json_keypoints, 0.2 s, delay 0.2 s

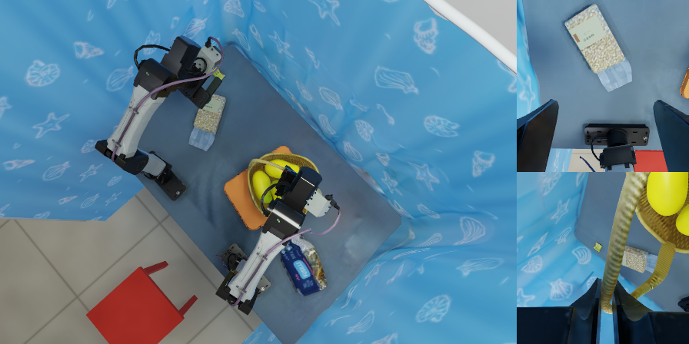R 306 -89 333, 51 25 -82, -78 -26 -56, 9. L 279 278 317, 47 1 -88, 2 -100 0, 87. Camera 137 -149 1356, 10 11 -99, 74 -67 0
{"right": {"points": [244.2, -118.2, 431.5, 316.9, -84.8, 340.9, 294.3, -92.3, 324.6]}, "left": {"points": [222.5, 276.2, 422.8, 280.2, 224.2, 316.8, 277.7, 331.1, 317.0]}}

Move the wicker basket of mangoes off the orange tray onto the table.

{"right": {"points": [266.5, -159.5, 426.1, 337.0, -135.5, 331.4, 320.7, -139.5, 320.4]}, "left": {"points": [219.2, 266.9, 418.1, 276.6, 213.4, 312.7, 274.0, 320.4, 311.3]}}
